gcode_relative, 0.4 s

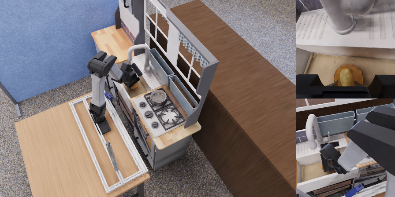R 299 205 -68, 60 28 -75, 13 -96 -25, 41. Camera -66 -733 1209, 27 50 -83, 88 -47 0

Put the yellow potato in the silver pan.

G91 G1 X6.6 Y4.2 Z-12.4 A-0.4 B1.1 C0.3 S40.8
